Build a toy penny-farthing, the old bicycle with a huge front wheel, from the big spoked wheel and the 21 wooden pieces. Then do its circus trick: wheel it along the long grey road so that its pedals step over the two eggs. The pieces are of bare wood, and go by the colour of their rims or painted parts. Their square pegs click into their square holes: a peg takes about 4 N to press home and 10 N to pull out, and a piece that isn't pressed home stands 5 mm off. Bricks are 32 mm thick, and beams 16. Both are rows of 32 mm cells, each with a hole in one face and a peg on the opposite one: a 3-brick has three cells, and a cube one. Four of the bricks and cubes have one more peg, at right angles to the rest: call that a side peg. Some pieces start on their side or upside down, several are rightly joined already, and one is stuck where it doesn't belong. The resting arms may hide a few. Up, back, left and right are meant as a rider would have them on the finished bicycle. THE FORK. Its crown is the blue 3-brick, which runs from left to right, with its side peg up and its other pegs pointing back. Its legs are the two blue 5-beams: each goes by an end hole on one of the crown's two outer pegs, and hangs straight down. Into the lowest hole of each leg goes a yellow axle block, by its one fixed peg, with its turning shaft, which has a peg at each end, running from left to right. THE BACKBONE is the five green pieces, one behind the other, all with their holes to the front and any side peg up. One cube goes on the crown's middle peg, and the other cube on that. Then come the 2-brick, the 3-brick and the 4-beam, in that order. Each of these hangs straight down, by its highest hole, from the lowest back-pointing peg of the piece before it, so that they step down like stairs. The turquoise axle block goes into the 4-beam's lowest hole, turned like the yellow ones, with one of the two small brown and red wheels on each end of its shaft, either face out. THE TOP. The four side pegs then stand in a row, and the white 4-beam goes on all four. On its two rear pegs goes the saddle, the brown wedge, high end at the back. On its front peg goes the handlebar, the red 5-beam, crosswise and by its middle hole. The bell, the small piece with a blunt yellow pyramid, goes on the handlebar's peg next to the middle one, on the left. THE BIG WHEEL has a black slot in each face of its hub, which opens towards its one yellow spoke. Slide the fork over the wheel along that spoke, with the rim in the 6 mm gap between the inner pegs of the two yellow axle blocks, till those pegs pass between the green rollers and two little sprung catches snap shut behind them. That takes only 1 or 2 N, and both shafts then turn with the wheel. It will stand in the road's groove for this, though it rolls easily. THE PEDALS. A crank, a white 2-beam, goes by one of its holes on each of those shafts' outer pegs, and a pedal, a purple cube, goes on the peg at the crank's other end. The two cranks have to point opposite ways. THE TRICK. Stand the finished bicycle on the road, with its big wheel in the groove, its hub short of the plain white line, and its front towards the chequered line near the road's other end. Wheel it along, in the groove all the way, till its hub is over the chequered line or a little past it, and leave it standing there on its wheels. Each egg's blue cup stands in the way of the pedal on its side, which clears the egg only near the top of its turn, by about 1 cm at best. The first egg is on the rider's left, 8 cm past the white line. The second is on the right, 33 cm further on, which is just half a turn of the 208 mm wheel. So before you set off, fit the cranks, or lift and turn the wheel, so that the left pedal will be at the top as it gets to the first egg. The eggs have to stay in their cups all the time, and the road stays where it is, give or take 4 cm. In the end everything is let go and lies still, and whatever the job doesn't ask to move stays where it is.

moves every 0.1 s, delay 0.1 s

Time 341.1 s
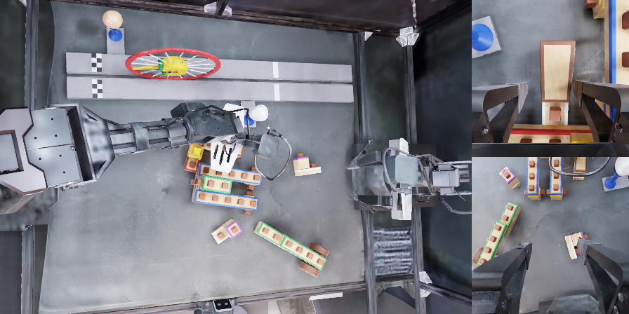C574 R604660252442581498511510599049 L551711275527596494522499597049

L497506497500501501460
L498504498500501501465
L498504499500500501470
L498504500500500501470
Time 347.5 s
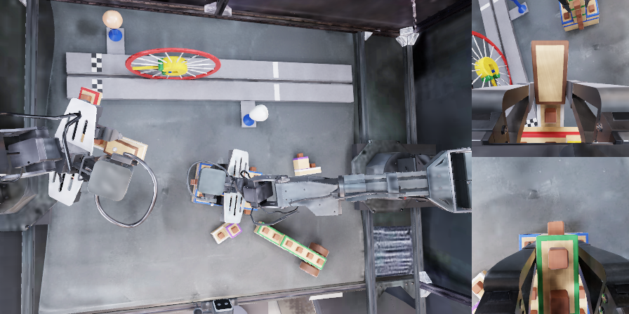C574 R535699251449586508515500599030 L490658267557581512524469592031

R501503500500500499471
R501502500500500499471
R501502500
R501503500
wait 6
R501502500
hold
R501502500
R501502500
R501502500
R501493498501498500490 L504490501502500492490
R502483496501497500490 L507482501505500484490
R504476483505489501490 L513468500507500474490
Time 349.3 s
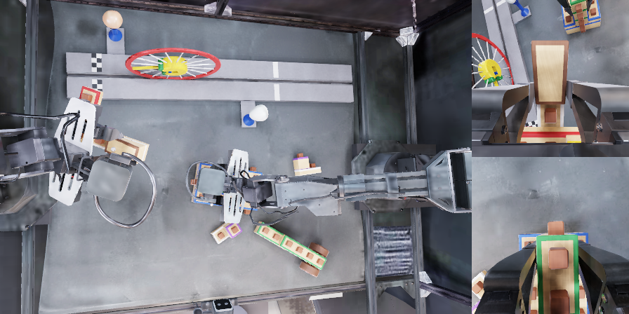C574 R535699251450586508515499599030 L491656267561578514522466591031

R505468471508481502490 L518460500508501468490
R506464459510475504490 L521450500508502464490
R507464454511474505490 L521443500508502462490
R509466455511474505490 L523438499507503461490
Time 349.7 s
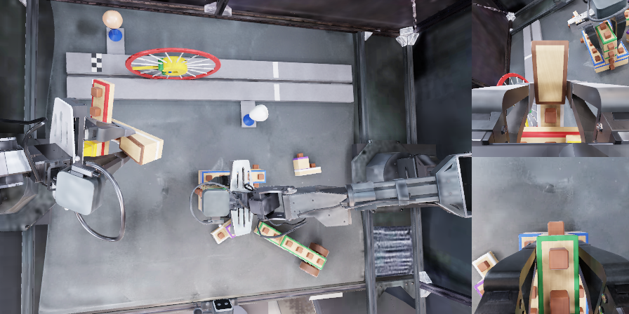C574 R537694244450586506494490599030 L497641268586547520506451587031

R512469458511474505490 L526435496507504461490
R514470460511474505490 L538446496506505467490
R514470461510474506490 L549459496505506473490
R516471460510475506490 L561481498504507481490
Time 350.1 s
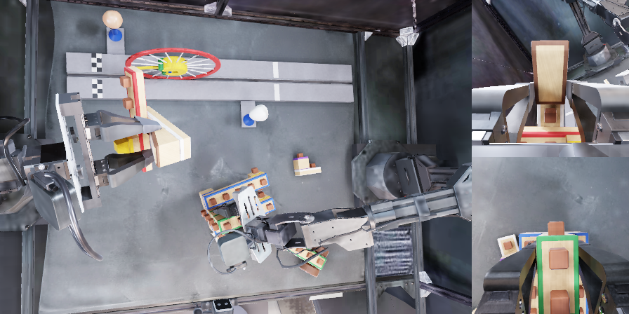C574 R541687230446584501464476590030 L509619266599503516488445583031

R517472461511475506490 L567492499502508484490
R518471461511474506490 L567506498500511486490
R519472462511474506490 L564516498499513488490
R521473463511475507490 L558526499497514490490
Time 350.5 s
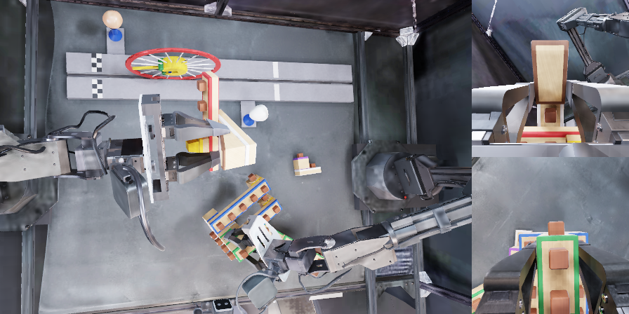C574 R546682220443582496442464574030 L530619266599488506488445582031

R522473464511475507490 L553531498495514492490
R523473464511475507490 L547521500496510494490
R523474466510475507490 L544509500498506496490
R524474467510475508490 L535497502499502496490
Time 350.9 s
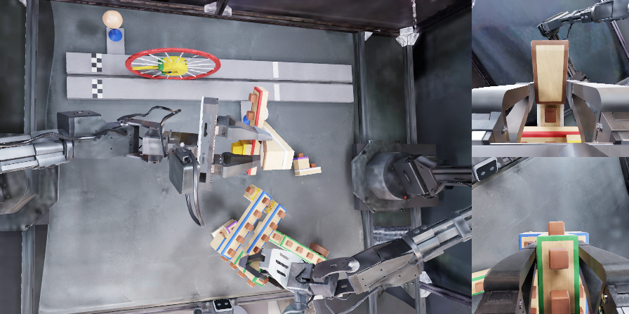C574 R554675207441580489425450543030 L552633265597480490498449586031

R526475468510475508490 L528493501499501497490
R527475468510475509490 L515490499
R527475469511475509490 L505489499
R531472476511477509490 L500489500
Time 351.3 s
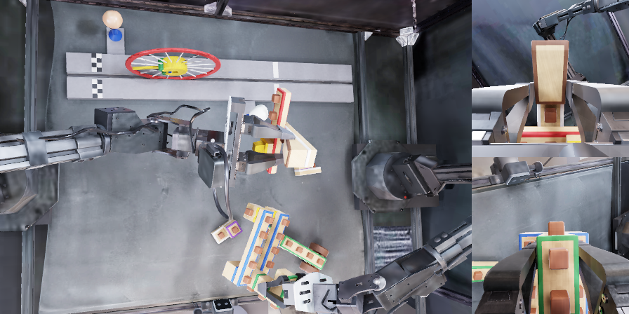C574 R562669197439577481421440512030 L561634266597479489499450587031

R535470483510479509490 L498489501
R530469505505492506490 L498490501
R524470524501504503490 L498489501
R517474539497514501490 L498490501
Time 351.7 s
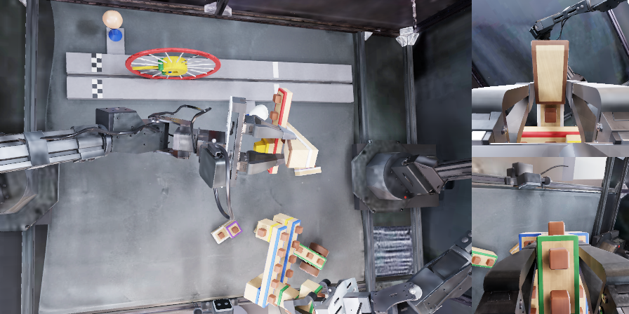C574 R572661194437575478425435492030 L562634266597479489499450587031

R512477546494520500490 L498492500
R508480550493523500490 L498493500
R507480550493524500490 L498495500
R508481548493524500490 L499496500
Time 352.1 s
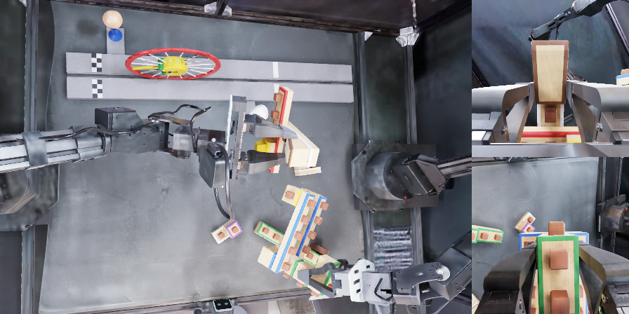C574 R575654210434575489425436514030 L561633266597478489498450587031

R508481548493524501490 L499498500
R508481549493525502490
R508482549494526502490
R508482548494526502490
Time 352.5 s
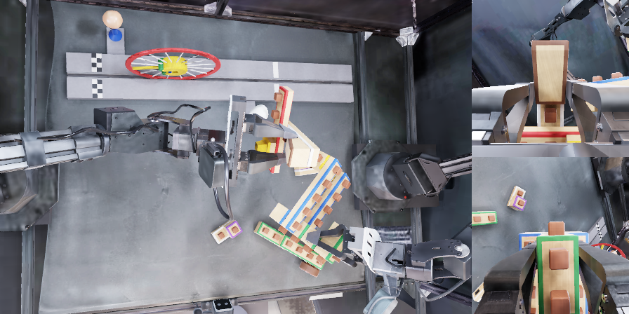C574 R577648227433574503434439543030 L561632266597477489498450587031

R508482546494526502490
R506479546493526503490
R506478545493526504490
R505478544494526505490
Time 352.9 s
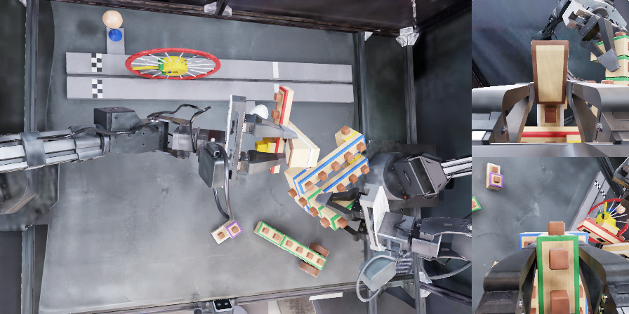C574 R579645243437575519452443566030 L561632266597477489498450587031

R506478543495526505490
R504479541495526505490
R504479541495526505490
R499482536496523504490
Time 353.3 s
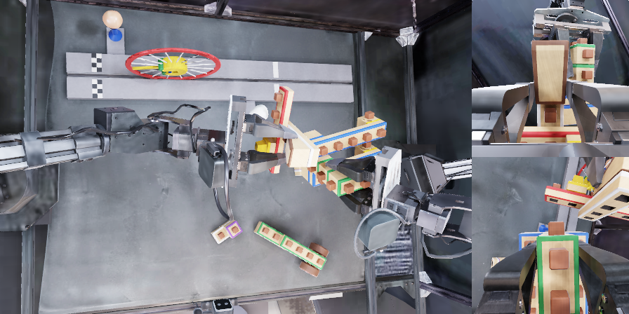C574 R581639258443575533478447582030 L561632266597477489498450587031

R495486531497520503490
R487490519499513503490
R482493511500506502490
R486495504
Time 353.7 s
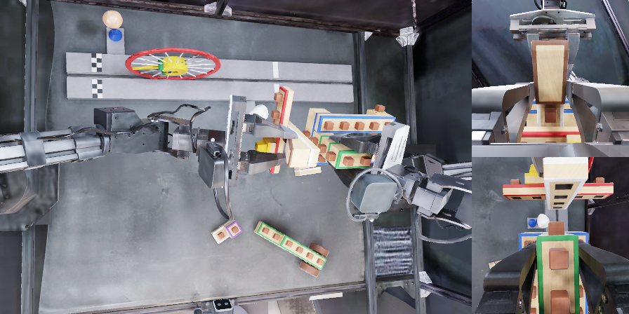C574 R578636267449575541498451587030 L561632266597477489498450587031

R493495502
R497495501
R497495500
R497495500
R497495500
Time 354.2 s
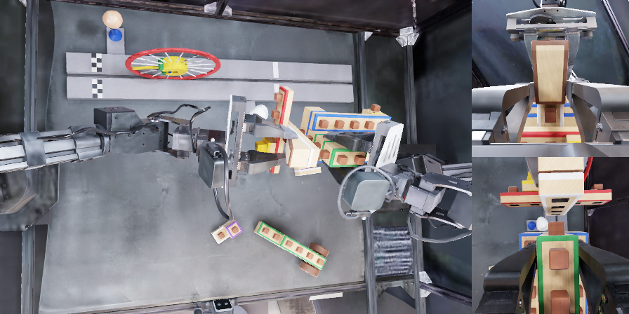C574 R576635268449575542499451587030 L561632266597477489498450587031

R498496500
R499498500
hold
hold
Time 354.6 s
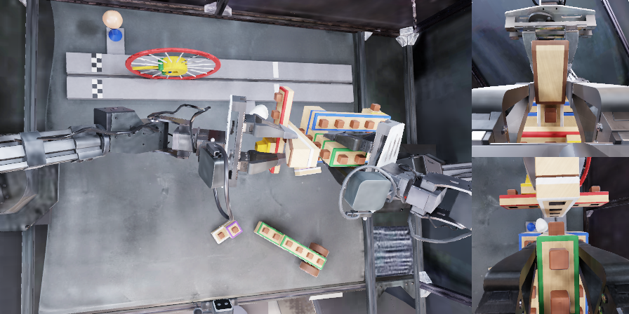C574 R576635268449575542499451587030 L561632266597477489498450587031

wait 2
R498498501501500499490
R496497501502501498490
R495497501
R496499500
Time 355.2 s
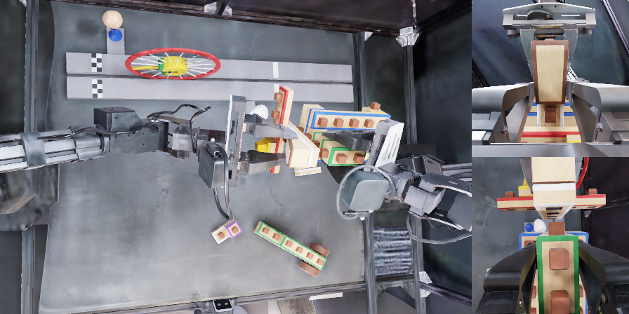C574 R575634268449575544500449586030 L561632266597477489498450587031

R496500499
R496500499
R498500499
hold
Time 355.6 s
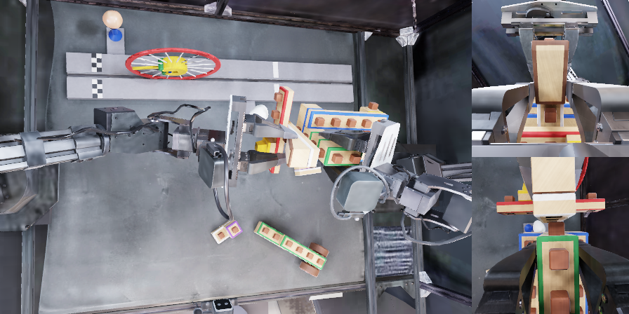C574 R573634268450575544500449586030 L561632266597477489498450587031

hold
hold
R499499499
hold
R499500498
R499500498
R499500498
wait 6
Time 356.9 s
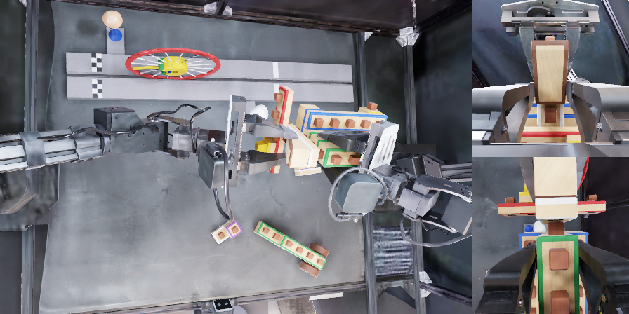C574 R573634268450575544499449586030 L561632266597477489498450587031

R499500500
R497500500
R496501500
R496500500
R497500500
hold
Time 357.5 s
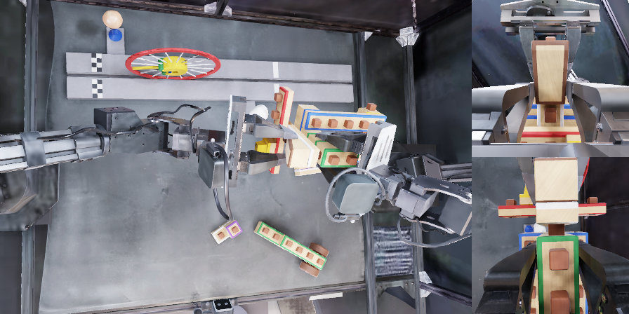C574 R572634268450575544499449586030 L561632266597477489498450587031

hold
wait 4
R491497496500498503490 L502501498
R481493492500495506490 L503501495
R475490488501493508490 L504503493500501501490
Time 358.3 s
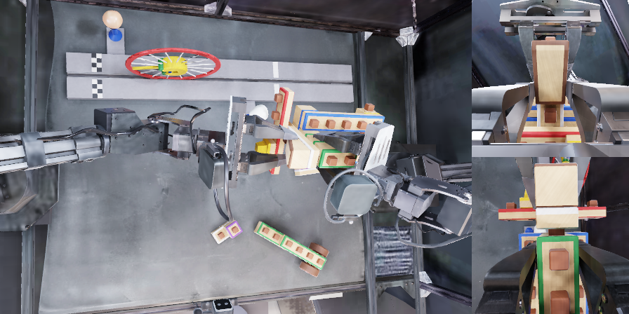C574 R571634267449574544499449586030 L561632266597477489498450587031

R468487484501491511490 L506504492
R473489485501492509490 L506507493
R479490487501493507490 L507509495500501503490
R483491487500494506490 L507511498500500504490
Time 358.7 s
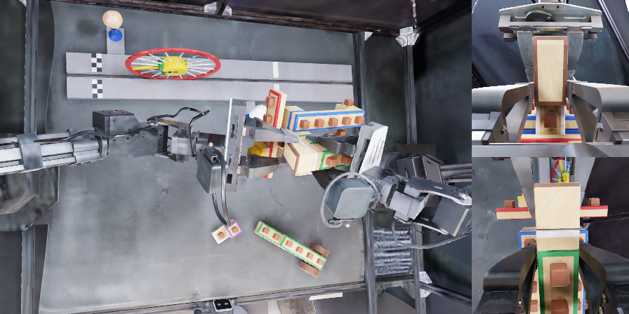C574 R567633267445572543499448586031 L561629264596475488498450587031

R485491488500495506490 L507512498500500504490
R495493493500498503490 L506511502500500503490
R505497498500500500490 L505510506
R513500502500503497490 L504509508500499502490
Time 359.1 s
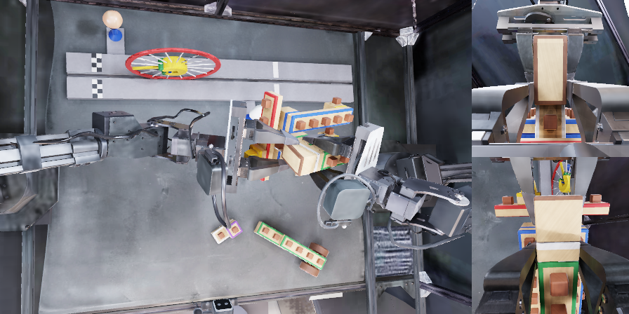C574 R566633266445572542498448586030 L561629263596475488498450587031

R520503506499505494490 L502508510
R517501505499504496490 L501508509
R515500504500503497490 L500508509
R514499504500503497490 L500507509500498502490
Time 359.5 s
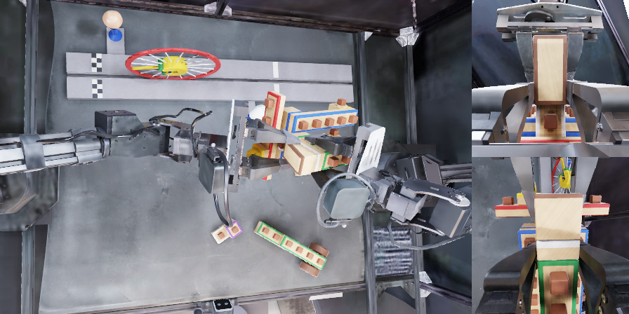C574 R567634266447573543498449586030 L561630263596476487499450587031

R513499504500502497490 L500507509
R513500504500503497490 L500506509
R513500503500502498490 L500506508
R513499503500502498490 L500506509
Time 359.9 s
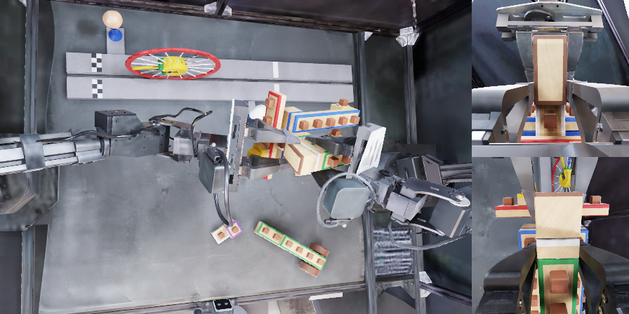C574 R567634266447573543498449586030 L561630264596476487499450587031

R512499504500502498490 L500505508
R512499504500503498490 L500506509
R512499504500503498490 L500505508
R513500504500502498490 L500506508
R512499503500502498490 L500506508
R512499504500502498490 L500505508
R513499504500502498490 L500505508
R512499504500503498490 L500505508500498501514
R512499503500502498490 L500506508500498501512
R512499503 L500505508500498501509
R507497502 L500506505
R495499506496506502490 L489508504
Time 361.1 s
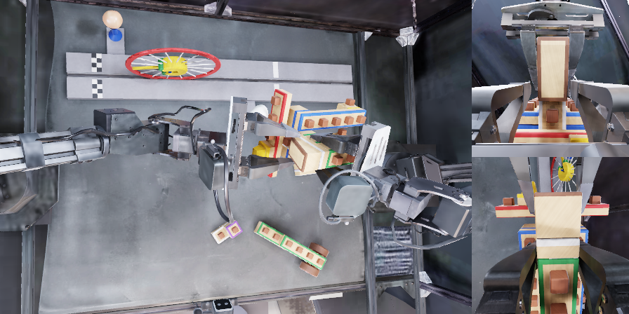C574 R570634267450574544499449586030 L561630265596476489498451587041

R483501510493511504490 L478510504
R469500517490518507490 L460511506499495507508
R460499520488521509490 L448514506497490514508
R457502521486523510490 L445517504494487520505
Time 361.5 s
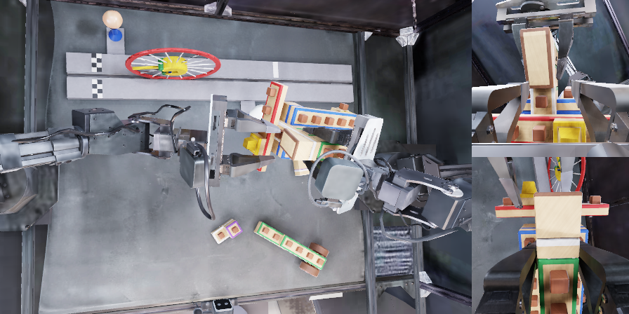C574 R564634270453576544514457589030 L552634267598482493497451587046

R457505523486523510490 L446522502491487524500
R461516521485524509490 L448525499491488525500
R466524519484524507490 L449526499492490525500
R475536514485523504490 L449527499493492526500
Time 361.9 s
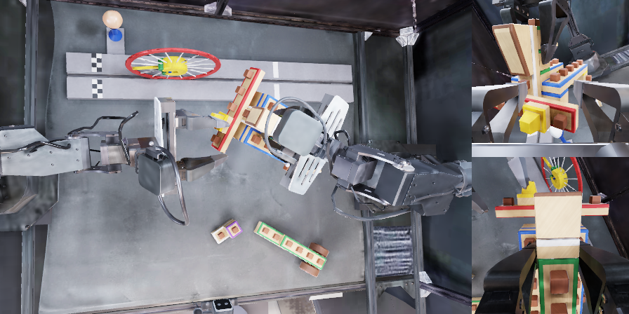C574 R550638277458579544544476587030 L532640269599509511494459591049

R481543510485522501490 L449528500496493527500
R487548507486521499490 L449528501493492528500
R490549505487521498490 L449527500490492528500
R491549505487521498490 L451524500487491528500
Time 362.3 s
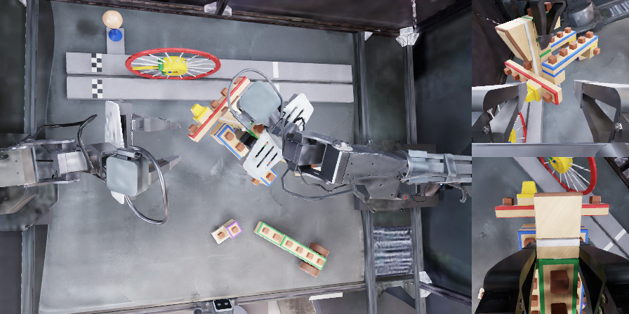C574 R544655280469587539567490574030 L513649269590540519496466594049

R492551506488522498490 L453520500485490528500
R492550506489523498490 L459516500485490526500
R492549506489523498490 L465512500486491523500
R492548505490522499490 L475508500489493518500
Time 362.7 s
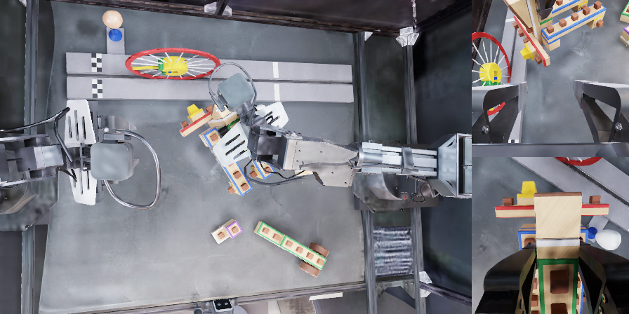C574 R542674281483593533584496554030 L496656268570570518493482598049

R492547505491521499490 L482506500491494514500
R493542505493517499490 L492502500496497509500
R494537505495513499490 L499501501498499505500
R496528503497508500490 L503500500
